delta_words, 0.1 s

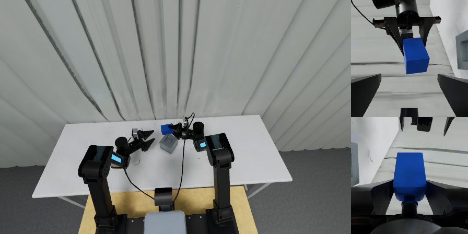R -35 799 563, -92 10 37, -12 -99 -5, 46. L -134 786 505, 80 4 60, -5 100 0, 83. Camera 1002, 0 77 64, 100 0 0

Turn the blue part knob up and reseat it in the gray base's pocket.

R down 6 near 2 tipaway 4 ccw 3 tipright 6 close 13 L left 28 up 9 near 23 tipaway 2 ccw 1 tipleft 4 open 1
